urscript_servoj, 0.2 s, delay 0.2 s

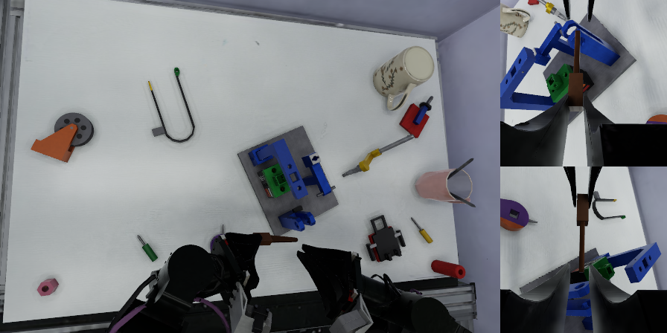R joints 51 53 25 13 -15 -47, 194 -34 171, 38 89 -25, 74 -13 66, 18. L joints -29 61 35 -5 50 68, 218 61 168, 11 -94 -33, -75 14 -65, 14. Camera 297 199 700, 12 -23 -97, -2 -97 23
servoj([0.8945, 0.9182, 0.4287, 0.2263, -0.2593, -0.8207]) # right
rq_move(199) # right
servoj([-0.5089, 1.0661, 0.6119, -0.0867, 0.8681, 1.1791]) # left
rq_move(213) # left

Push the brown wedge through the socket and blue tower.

servoj([0.9343, 0.7297, 0.6501, -0.2748, -0.2222, -0.7483]) # right
rq_move(197) # right
servoj([-0.4016, 1.1837, 0.5705, 0.1689, 0.8426, 0.9833]) # left
rq_move(255) # left
